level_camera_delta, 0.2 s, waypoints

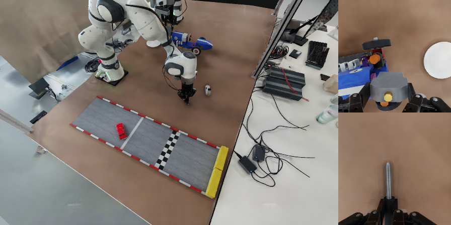R 107 852 677, 3 100 -8, 95 0 31, 18. L -14 655 1291, 0 100 1, -82 -1 58, 64. Camera 869, -1 83 56, 100 2 0

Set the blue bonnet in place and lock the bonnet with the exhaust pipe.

R500500500500500500482 L502493501500471499460
